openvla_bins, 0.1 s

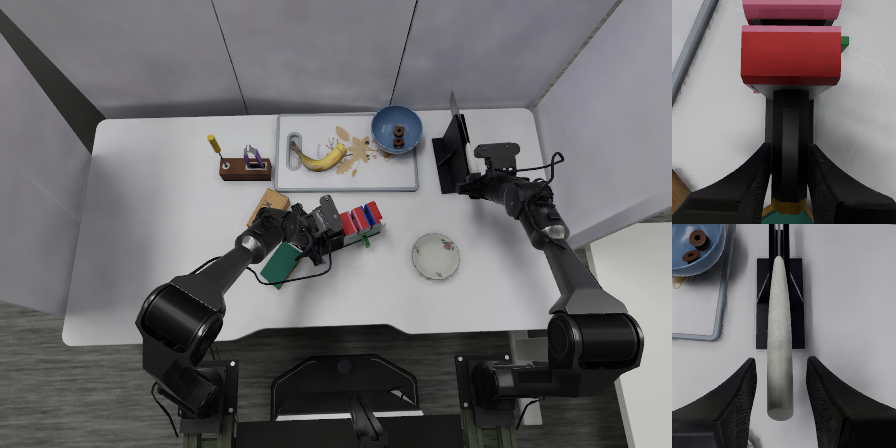R 318 -98 917, -5 -25 97, 99 -10 2, 35. L -37 32 961, 32 15 94, 38 88 -27, 25. Camera 998, 0 -30 -95

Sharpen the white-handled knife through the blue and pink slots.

128 127 131 128 128 128 88 128 128 128 128 128 128 0
